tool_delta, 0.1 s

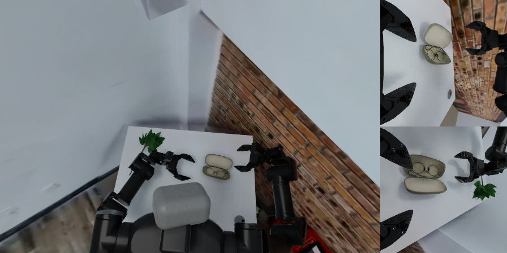R 272 1198 381, -68 71 18, 25 0 97, 92. L 43 1264 326, 91 34 -23, -25 0 -97, 92. Camera 1309, 1 90 44, 100 -2 0

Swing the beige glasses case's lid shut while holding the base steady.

R501500502500500500497 L501499500500501500500
